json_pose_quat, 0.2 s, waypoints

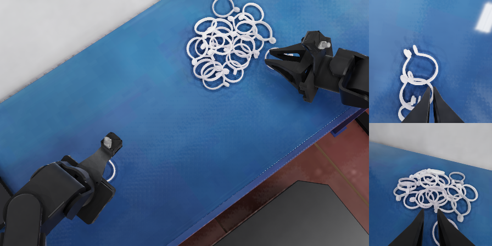R 510 -193 56, 83 41 -38, 44 -90 -1, 18. L 514 201 19, 4 -21 -98, -96 -26 2, 4. Base. Camera 328 142 885, 21 -15 -97, -59 -80 0
{"right": {"position": [0.510, -0.193, 0.056], "rotation": [0.130, -0.811, -0.185, -0.539], "gripper": 0.018}, "left": {"position": [0.514, 0.201, 0.019], "rotation": [0.072, 0.791, -0.602, 0.078], "gripper": 0.004}, "base": [0.000, 0.000, 0.000]}

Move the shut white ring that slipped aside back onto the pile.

{"right": {"position": [0.498, -0.211, 0.056], "rotation": [0.126, -0.835, -0.216, -0.491], "gripper": 0.019}, "left": {"rotation": [0.072, 0.791, -0.603, 0.078], "gripper": 0.000}}
